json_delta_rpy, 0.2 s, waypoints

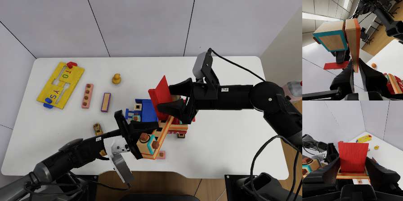R 219 -17 390, 18 90 -40, 83 -36 -42, 72. L 145 16 360, 25 -96 15, -52 -26 -81, 15. Camera 12 8 854, 40 3 -92, 0 -100 -4

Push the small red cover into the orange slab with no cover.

{"right": {"position": {"x": 0.1, "y": -0.1, "z": 0.2}, "rotation": {"roll": 0.0, "pitch": 0.1, "yaw": 0.0}, "grip": 0.36}, "left": {"rotation": {"roll": -0.1, "pitch": 0.0, "yaw": 0.1}, "grip": 0.00}}
